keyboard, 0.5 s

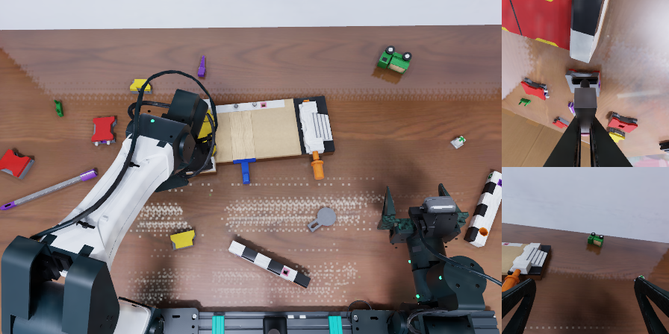R 286 629 188, 2 11 99, 99 -14 0, 91. L -207 678 255, -41 89 19, 24 30 -92, 9. Camera 794, -2 93 35, 100 2 0

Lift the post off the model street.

L> a19 f34 s40 k12 e8 j1 x9
